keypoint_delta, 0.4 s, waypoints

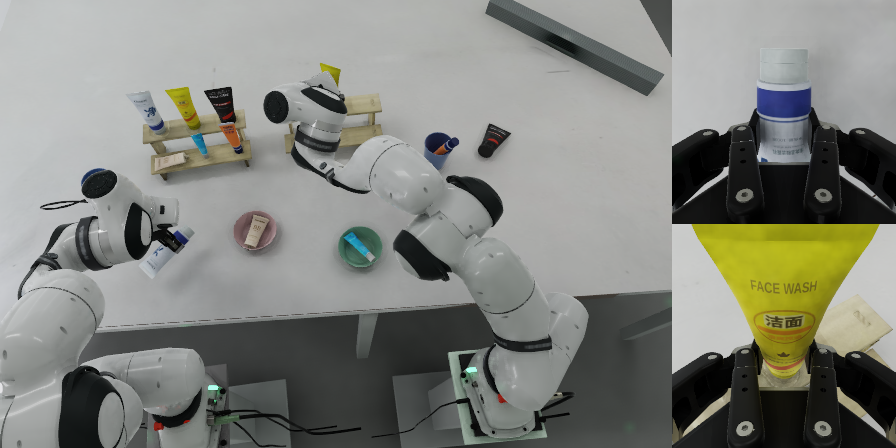R -34 972 902, 32 63 71, 91 0 -41, 37. L -446 1060 477, 6 99 8, 77 0 -64, 38. Camera 1143, -2 89 45, 100 2 0

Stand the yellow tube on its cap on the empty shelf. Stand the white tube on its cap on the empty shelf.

R497515503532497487464497518 L500500500471500525530500475
